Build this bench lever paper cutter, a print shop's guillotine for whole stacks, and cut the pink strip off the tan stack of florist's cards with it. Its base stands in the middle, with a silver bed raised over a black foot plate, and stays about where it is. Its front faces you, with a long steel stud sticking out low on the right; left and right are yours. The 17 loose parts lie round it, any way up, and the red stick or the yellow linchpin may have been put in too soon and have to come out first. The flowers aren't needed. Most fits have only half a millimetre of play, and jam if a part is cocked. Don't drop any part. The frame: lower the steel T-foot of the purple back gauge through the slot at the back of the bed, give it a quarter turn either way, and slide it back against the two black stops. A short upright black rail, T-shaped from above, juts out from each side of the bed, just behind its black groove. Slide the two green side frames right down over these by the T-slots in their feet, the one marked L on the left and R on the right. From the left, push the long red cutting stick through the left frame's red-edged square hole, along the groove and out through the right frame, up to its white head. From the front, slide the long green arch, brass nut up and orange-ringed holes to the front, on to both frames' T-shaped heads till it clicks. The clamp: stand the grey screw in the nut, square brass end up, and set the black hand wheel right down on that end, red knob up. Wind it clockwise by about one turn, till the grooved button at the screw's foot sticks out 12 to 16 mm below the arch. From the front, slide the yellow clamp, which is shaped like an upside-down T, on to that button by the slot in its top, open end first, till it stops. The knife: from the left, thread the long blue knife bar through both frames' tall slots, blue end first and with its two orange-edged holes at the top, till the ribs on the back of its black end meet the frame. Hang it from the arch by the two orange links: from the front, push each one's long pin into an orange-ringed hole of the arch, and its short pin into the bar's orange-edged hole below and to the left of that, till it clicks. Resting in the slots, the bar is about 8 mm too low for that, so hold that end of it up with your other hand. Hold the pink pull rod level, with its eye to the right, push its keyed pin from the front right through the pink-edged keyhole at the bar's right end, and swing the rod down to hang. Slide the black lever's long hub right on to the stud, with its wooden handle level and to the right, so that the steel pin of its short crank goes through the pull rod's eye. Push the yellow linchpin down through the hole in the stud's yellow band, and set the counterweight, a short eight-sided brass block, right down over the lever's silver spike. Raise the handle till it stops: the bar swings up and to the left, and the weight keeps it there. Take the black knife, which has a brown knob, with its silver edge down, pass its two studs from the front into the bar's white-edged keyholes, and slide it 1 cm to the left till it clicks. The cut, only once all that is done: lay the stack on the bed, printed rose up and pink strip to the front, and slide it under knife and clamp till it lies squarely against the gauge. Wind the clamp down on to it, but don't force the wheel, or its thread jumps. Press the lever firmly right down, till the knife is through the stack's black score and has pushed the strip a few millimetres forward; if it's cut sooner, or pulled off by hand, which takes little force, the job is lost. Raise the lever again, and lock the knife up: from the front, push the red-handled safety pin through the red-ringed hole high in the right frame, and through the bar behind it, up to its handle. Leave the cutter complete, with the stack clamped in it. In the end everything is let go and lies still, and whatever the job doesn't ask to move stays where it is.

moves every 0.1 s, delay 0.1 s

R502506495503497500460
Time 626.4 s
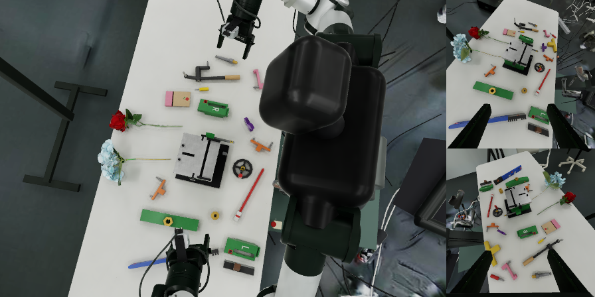C577 R509732387472573438413508548088e584706405 L476735231504575566599486509088e535706185

R505512490506494501460
R510523481511488502460e512493502
R514532474515484502479e514491503
R520539469519481501491
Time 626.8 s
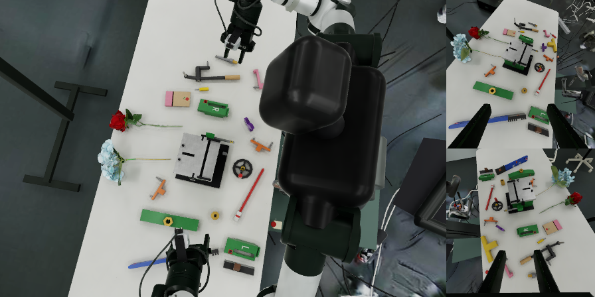C577 R511739382477580444407500538039e586705405 L476735231504575566599486509088e535706185

R520541466520480501500
R521542465520479502500
R519541464519479502500e493496504
R519540463519479502500e484498505
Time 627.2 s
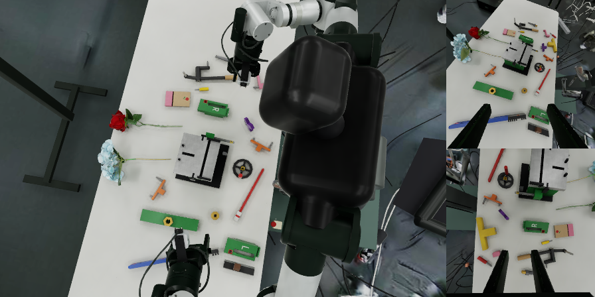C577 R518756369488593466401490509034e587705405 L476735231504575566599486509088e535706185

R519539465520478502500
R518538463519478502500
R517539460519478502500e469530480
R515537461518479502500e467530476
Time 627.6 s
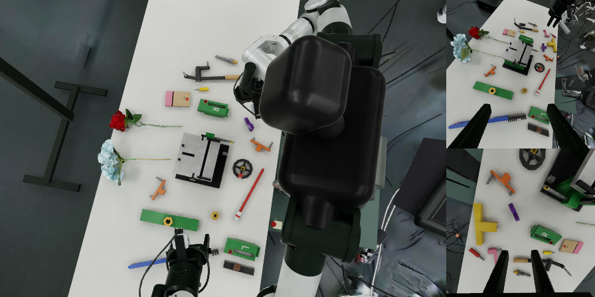C577 R526773356492599493403490476034e580711402 L476735231504575566599486509088e535706185

R514536464518479502500
R512531468514483502500
R512525471511486501500e476519474
R508517482508490501500e475509484
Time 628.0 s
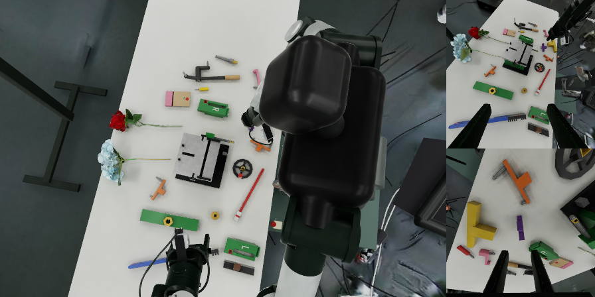C577 R532787344488598515413497451034e570722391 L476735231504575566599486509088e535706185

R502511488506492501500
R500505494503497501500
R500501496e494500498
Re494498501
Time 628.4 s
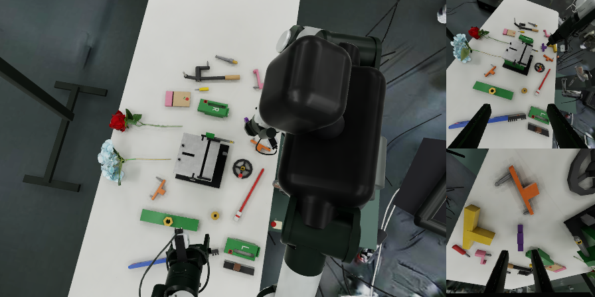C577 R533791340486597521417500444034e564725386 L476735231504575566599486509088e535706185

hold
hold
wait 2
R499510501
R498520503
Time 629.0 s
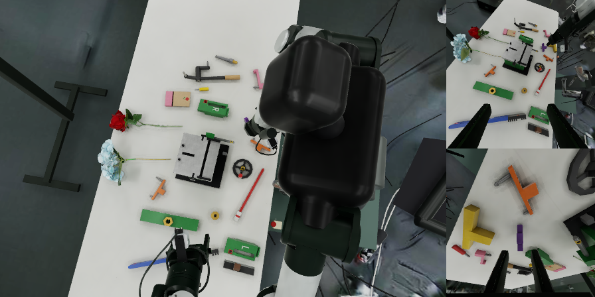C577 R533792339486597520417499444034e563725387 L476735231504575566599486509088e535706185

R497526506e490497502
R497528506e487496501
R495520507
R497514505
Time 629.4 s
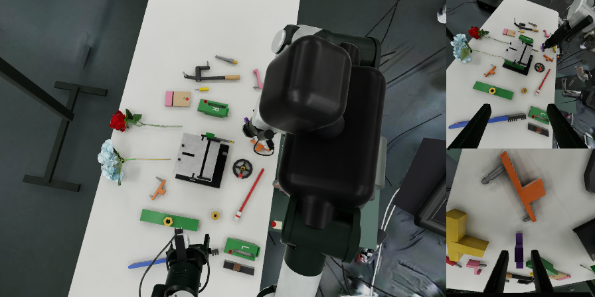C577 R532802341486597520417499444034e560724387 L476735231504575566599486509088e535706185

R499507502
Re495499500
R500500498500499500465e495498500
R499500499500499500466
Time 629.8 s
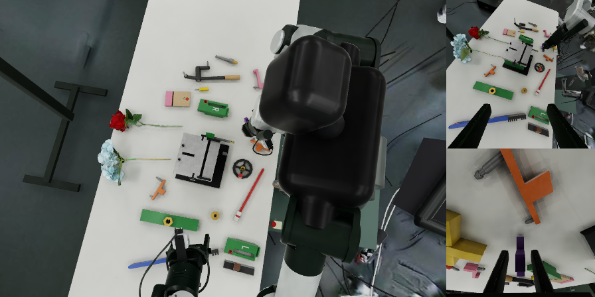C577 R532804342486597520417500444027e559724387 L476735231504575566599486509088e535706185

R500500500500500500480
R500500500500500500487
R500500500500500500487
R500500500500500500487
R500492500
R500484500
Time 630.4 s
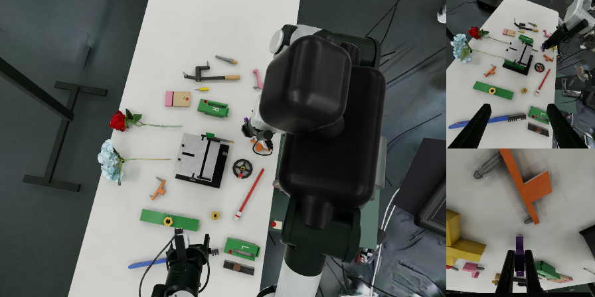C577 R532804342486597520417500444014e559723387 L476735231504575566599486509088e535706185

R500475499
R500469499
R499474498e487492506
R498482499e485492504
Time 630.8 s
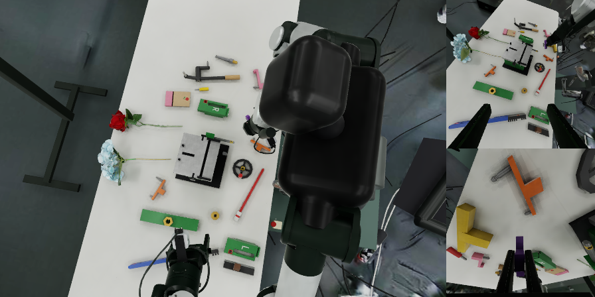C577 R532794341486597520417500444014e558722389 L476735231504575566599486509088e535706185

R498491501
R499497501
hold
hold
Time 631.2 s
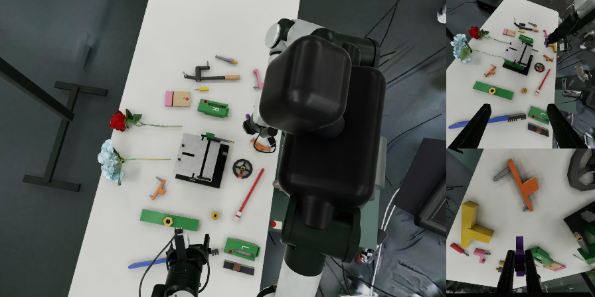C577 R532791341486597520417499444014e554720390 L476735231504575566599486509088e535706185

hold
R498496497499504501490
R496493495497508502490
R492487488494516504490
R491483485492522505490
R488479481490525506490
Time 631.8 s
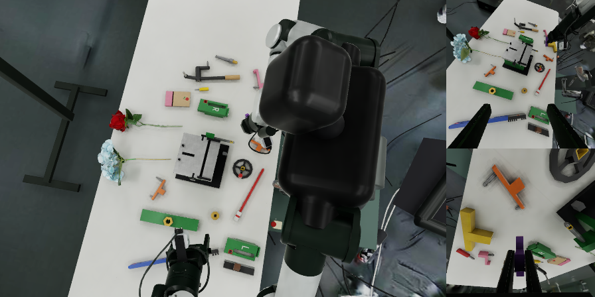C577 R529787339485597518409493459014e555721389 L476735231504575566599486509088e535706185

R488478480489527506490e499506492
R487478479489527507490e497506490
R485477480490526508490
R484477480489527507490
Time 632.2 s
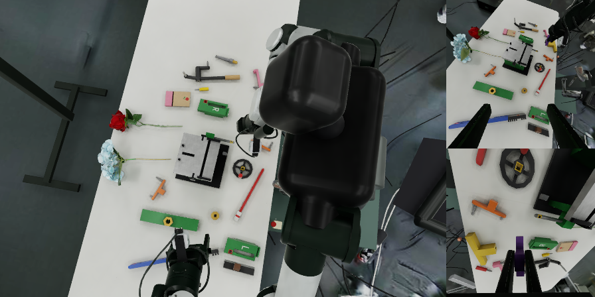C577 R524778332481597511402481499014e555723385 L476735231504575566599486509088e535706185

R486479480489528507490
R482482481489528507490e479499490
R477484481490526507490
R471488483490526508490
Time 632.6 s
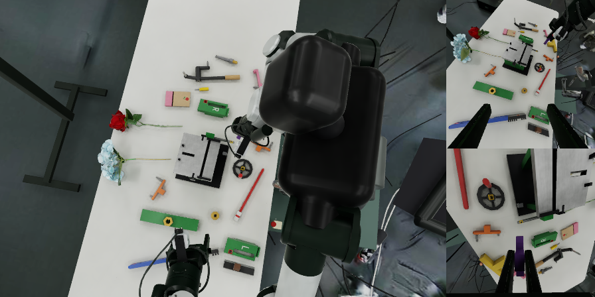C577 R518770325474597506413475543014e552725380 L476735231504575566599486509088e535706185

R469491483491526508490
R466496484490527507490e492505481
R463498484490526507490
R459502486490527507490
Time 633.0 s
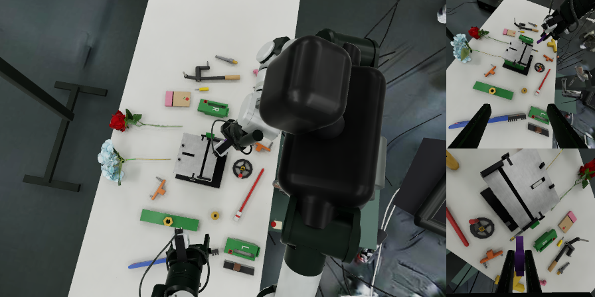C577 R505767319466594505440474576014e546726373 L476735231504575566599486509088e535706185

R457504485489528507490
R456505486489528507490
R457506486489527507490
R457506486490527507490e485497475
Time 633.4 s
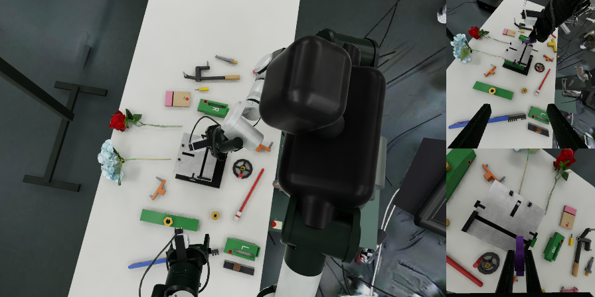C577 R487769314458591506478483596014e544729363 L476735231504575566599486509088e535706185

R458505486490526506490e481494475
R463502488493521506490
R470502490494518505490
R480502492495512503490
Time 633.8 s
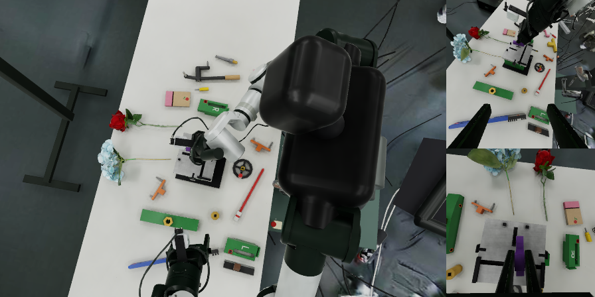C577 R472772310453588511514494599014e538727354 L476735231504575566599486509088e535706185

R486501494496508502490e485491498
R493500496498504501490e487492503
R495498501
hold
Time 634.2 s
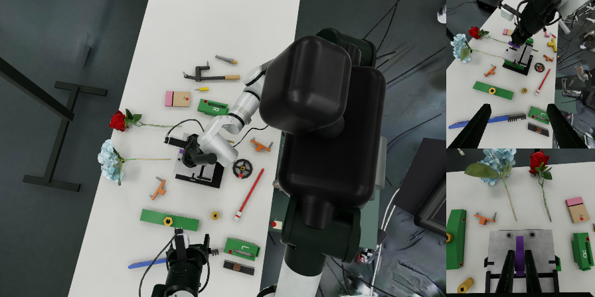C577 R467772308453587512524500597014e535725351 L476735231504575566599486509088e535706185

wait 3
R500500501
R501500501500499501490
R501501501
R501503500e492494509
R501503500e489492509
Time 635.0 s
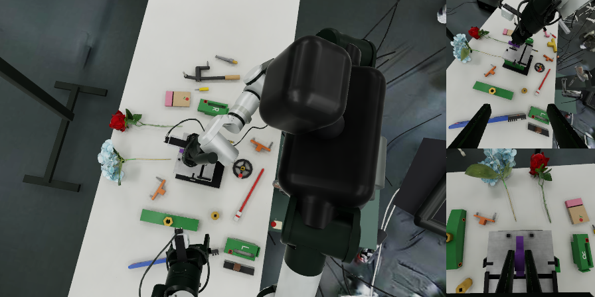C577 R468772308452587512523500597014e534725352 L476735231504575566599486509088e535706185

R498501502
R499502501
R499503500
R500503500e493494504
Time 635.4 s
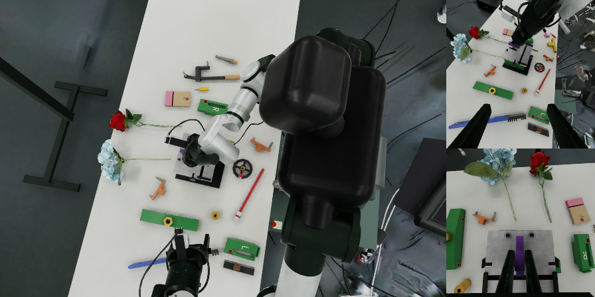C577 R467773308452587512523499597014e532723355 L476735231504575566599486509088e535706185

R500503499e491493505
R498501501
R499502500
R500502500
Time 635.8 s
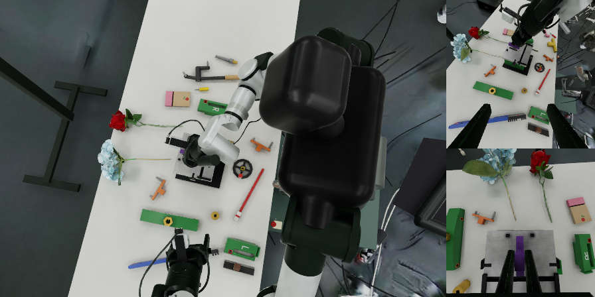C577 R467774308452587512523499597014e530721356 L476735231504575566599486509088e535706185

R500502500
R500503500e493494503
R500503500e492493504
R498501501
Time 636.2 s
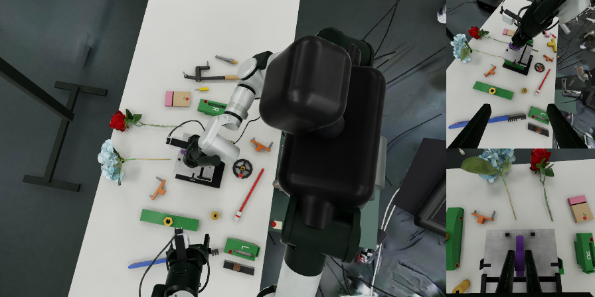C577 R468776308452587512523500597014e529721356 L476735231504575566599486509088e535706185

R499502500
R500503500
R500503500
R500504500e495496501
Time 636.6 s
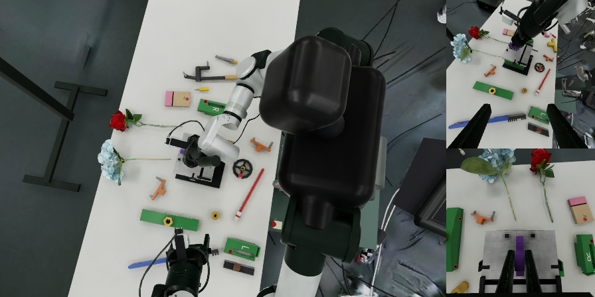C577 R467776308452587512523499597014e528720357 L476735231504575566599486509088e535706185

R501504500e495495502
R499502500
hold
R500502500
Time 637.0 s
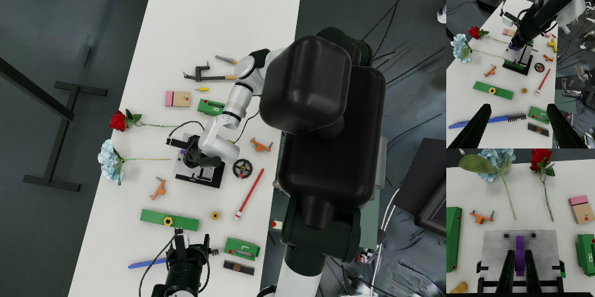C577 R467778308452587512523499597014e527719357 L476735231504575566599486509088e535706185

R500502500
R500503500
R500503500e496496501
R501504500e495495501
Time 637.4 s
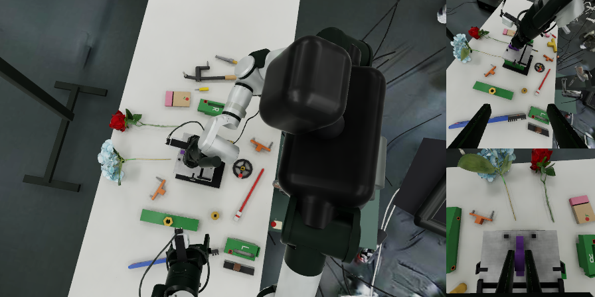C577 R467779308452587512523500597014e527718357 L476735231504575566599486509088e535706185

R499502500
R499502500
R499503500
R500503500
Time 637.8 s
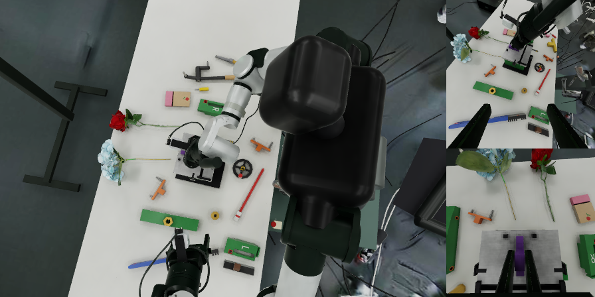C577 R467780308452587512523499597014e526717358 L476735231504575566599486509088e535706185

R501503500
R501503500
R501503500
R500500500
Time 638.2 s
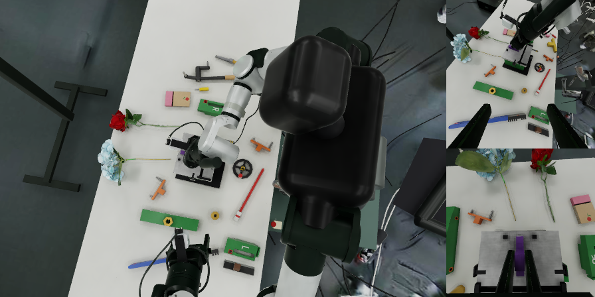C577 R467780308451587512523500597014e526717358 L476735231504575566599486509088e535706185

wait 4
R501501500
R501501499500492500490
R501501499500485500490
R501501500500482500490
R501501500500482500490
R501501500500482500490
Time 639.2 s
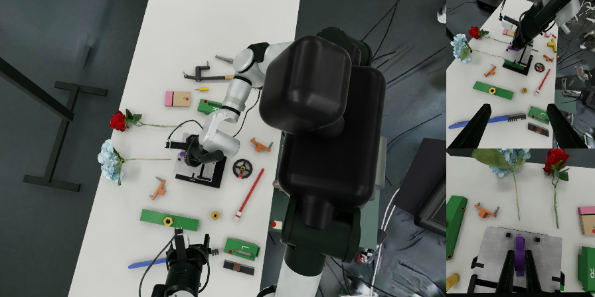C577 R467780308450587502503499600014e526716363 L476735231504575566599486509088e535706185

R501501500500482500490
R501501500500483500490
R501501500500483500490
R501501500500482500490
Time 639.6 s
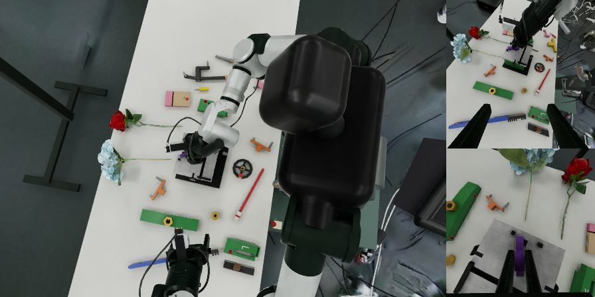C577 R467780308451586489477499597014e525713370 L476735231504575566599486509088e535706185

R501501500500482499490
R501501499500482499490
R501501500500482500490
R502501500500482500490e500494510
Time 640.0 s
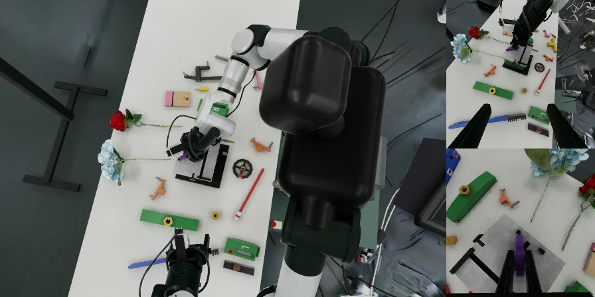C577 R466780308456587477452499588014e524708375 L476735231504575566599486509088e535706185

R502501499500483500490e500494508
R501501499499484500490
R501501500499483500490
R501501499500482500490
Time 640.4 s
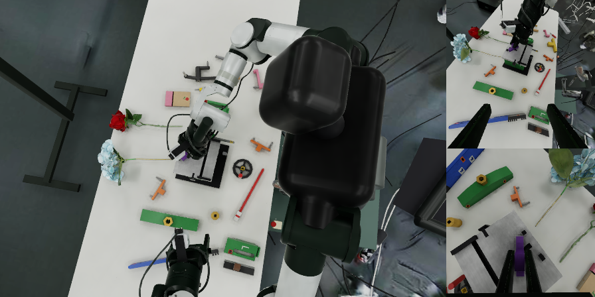C577 R467780307463587466431499573014e523705378 L476735231504575566599486509088e535706185

R501501499500482500490
R501501499500483500490
R502501499500483499490
R502501499500483499490
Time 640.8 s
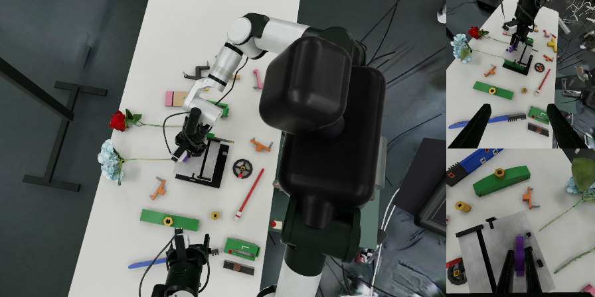C577 R467780307473587458415499552014e520700379 L476735231504575566599486509088e535706185

R501501499500483500490e498501495
R501501499500483500490e499504493
R502501498500483499490
R501501499500491499490
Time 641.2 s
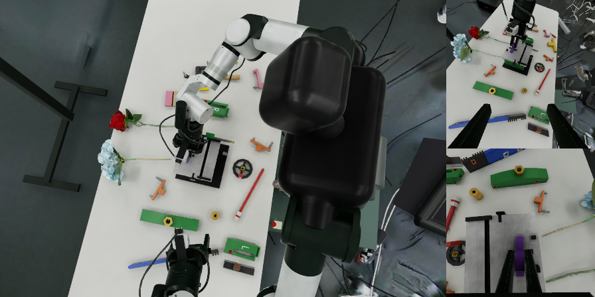C577 R467780307485587452404499528014e519699377 L476735231504575566599486509088e535706185

hold
hold
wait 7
R500501499
R498501499
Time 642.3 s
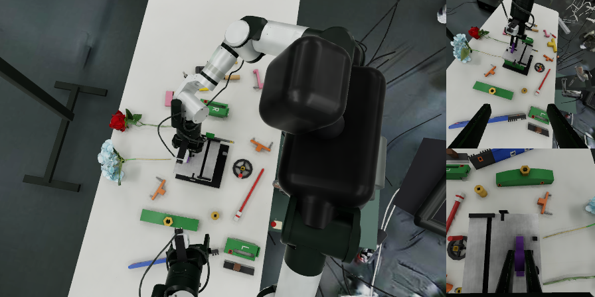C577 R467780307488587452403500523014e518699376 L476735231504575566599486509088e535706185

R497501500
R500500500
hold
hold
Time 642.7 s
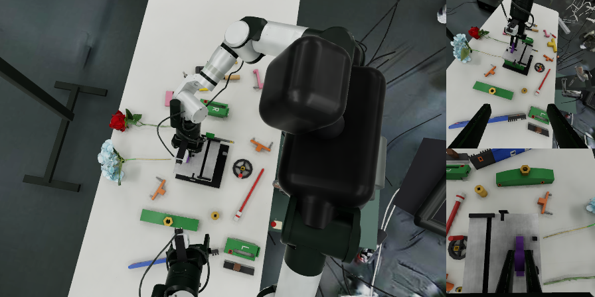C577 R467780307489587452403500523014e518699375 L476735231504575566599486509088e535706185

hold
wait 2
R501501500
R502501499
R503501499
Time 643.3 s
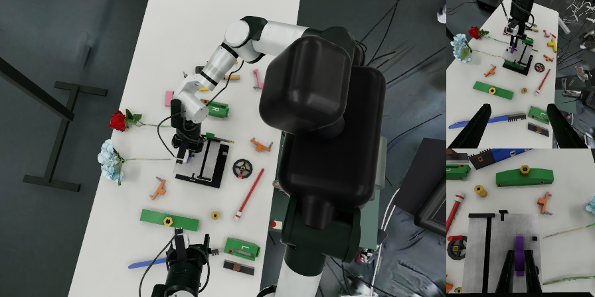C577 R467780307488587452403500523014e518699376 L476735231504575566599486509088e535706185

R504501499
R504501499
R503501499
R502501500
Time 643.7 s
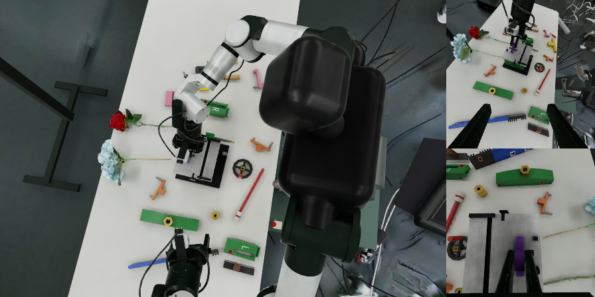C577 R467780307487587452403499524014e518699376 L476735231504575566599486509088e535706185

R502501500
R502501500
R502501500
R502501500
R502501500
R502501500
hold
R501501500
R499501500
R498501501
R498500501
R497500501
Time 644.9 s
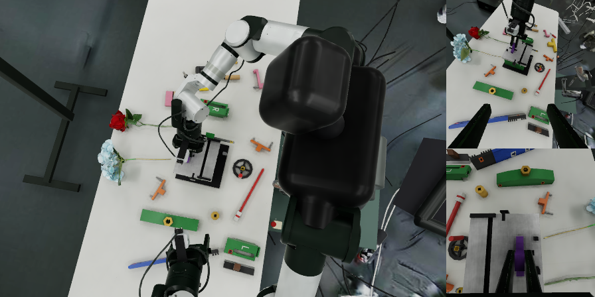C577 R467780307488587451403500523014e518700376 L476735231504575566599486509088e535706185

R496501501
R495501501
R500500500500500500490
hold
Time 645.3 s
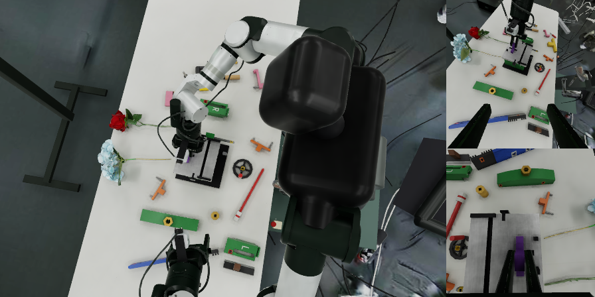C577 R467780307489587451403501523014e518700376 L476735231504575566599486509088e535706185

hold
hold
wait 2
R501501500500501501490
R502501500
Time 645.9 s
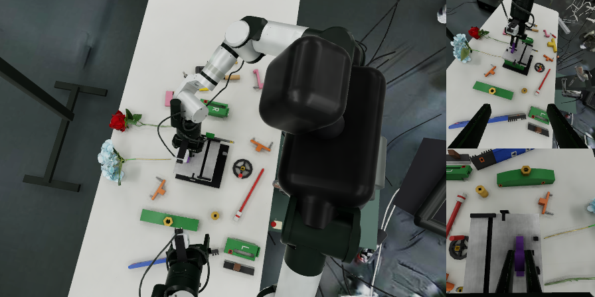C577 R467780307489587451403500523014e518700376 L476735231504575566599486509088e535706185

R503500500
R503501499
R503501499
hold
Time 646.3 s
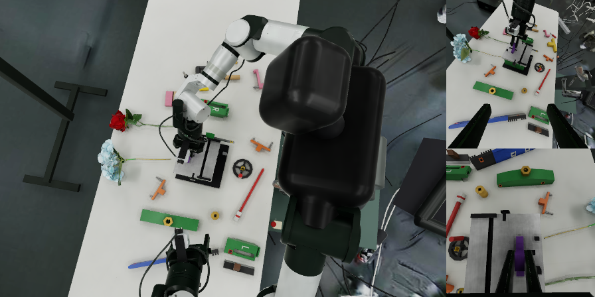C577 R468780307488586451403500524014e519700377 L476735231504575566599486509088e535706185

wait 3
R501501500
R500502501
R499502501
R498502501
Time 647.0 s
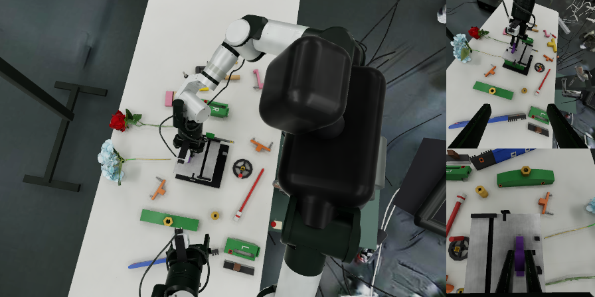C577 R468780307488586451403500524014e519700377 L476735231504575566599486509088e535706185

R497502501
R500500500
hold
hold
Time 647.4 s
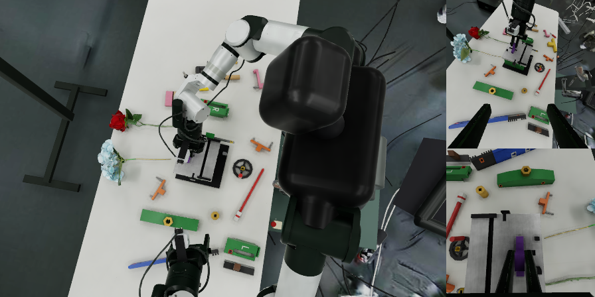C577 R468780307488586451403500524014e519700377 L476735231504575566599486509088e535706185

hold
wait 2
R501500500
R502500500
R503500500
